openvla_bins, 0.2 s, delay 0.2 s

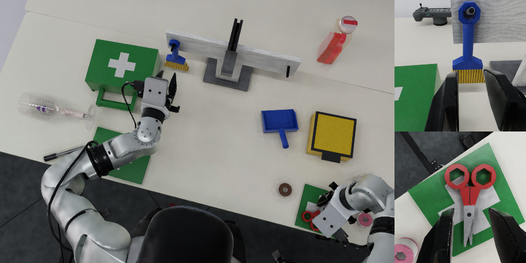R 297 183 882, -20 42 89, -67 -72 19, 30. L -68 -127 876, 25 -85 47, 97 24 -7, 23. Camera 940, 0 -26 -97

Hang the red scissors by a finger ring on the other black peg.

127 130 132 128 128 128 98 128 128 128 128 128 128 73
